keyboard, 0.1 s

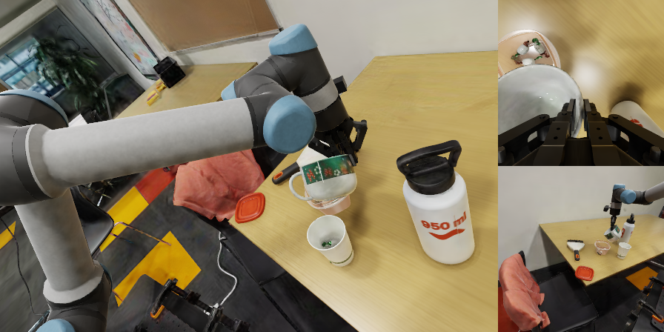R -22 468 501, 1 99 -11, 98 -3 -21, 10. Camera 655, -34 56 76, 86 51 0

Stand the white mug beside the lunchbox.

> d6 s1 i3 e5 l1 x10
